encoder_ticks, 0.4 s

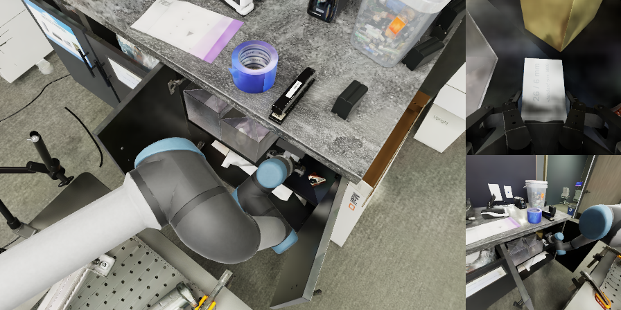R joints -198 3 61 -190 -77 -19, 834 -74 -360, 61 4 -79, 8 -100 1, 53. Camera 319 -217 713, 35 26 -90, 60 -80 0
-208,2079,2745,-109,1175,1835,53

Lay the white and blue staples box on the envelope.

-208,2049,2786,-121,1175,1835,13
